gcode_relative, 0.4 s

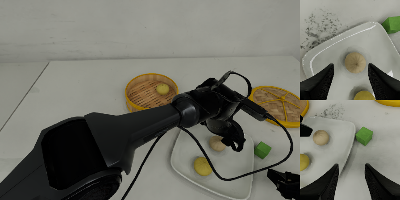R 164 -277 83, 70 11 -70, -8 -97 -24, 43. L 293 -159 88, 23 -34 -91, -82 -58 1, 57. Camera 23 47 513, 69 0 -72, -2 -100 -2

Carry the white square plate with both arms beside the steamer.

T1 G91 G1 X6.2 Y8.5 Z-10.1 A8.9 B10.4 C-4.1 S18.8
T2 G91 G1 X15.1 Y54.1 Z1.9 A-6.5 B4.8 C10.6 S35.4
